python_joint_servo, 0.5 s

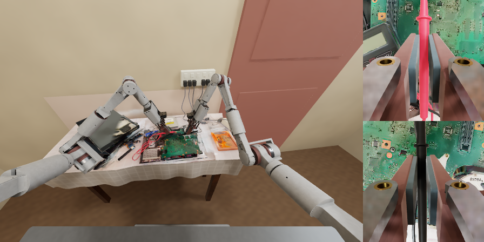R joints 163 -101 -95 -50 28 122 -79, 618 -37 79, -11 36 -93, 96 28 0, 7. L joints -142 -85 136 -98 -55 103 14, 602 81 100, 8 -40 -92, -99 -17 -1, 7. Torso joints 355. Base. Head 0 39. Camera 110 0 579, 77 0 -64, 0 -100 0
right.servo_j([2.847, -1.770, -1.656, -0.871, 0.490, 2.125, -1.376])
right.gripper.move(0.007)
left.servo_j([-2.483, -1.478, 2.377, -1.717, -0.966, 1.799, 0.243])
left.gripper.move(0.007)
torso.move(0.355)
base.move(0.000, 0.000, 0.000)
head.move(0.000, 0.679)

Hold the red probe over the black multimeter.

right.servo_j([2.857, -1.772, -1.654, -0.862, 0.490, 2.126, -1.375])
right.gripper.move(0.000)
left.servo_j([-2.507, -1.466, 2.353, -1.669, -0.983, 1.799, 0.290])
left.gripper.move(0.000)
base.move(0.000, 0.000, 0.001)
